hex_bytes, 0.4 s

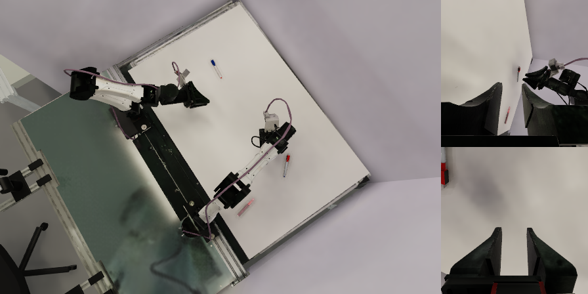R 212 1219 230, -4 94 33, -100 -1 -9, 36. L -70 1164 423, 88 38 27, 41 -91 -4, 35. Camera 1318, 0 98 18, 100 0 0

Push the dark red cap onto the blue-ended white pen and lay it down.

7958628047E38047B49B78008008008008008009B7
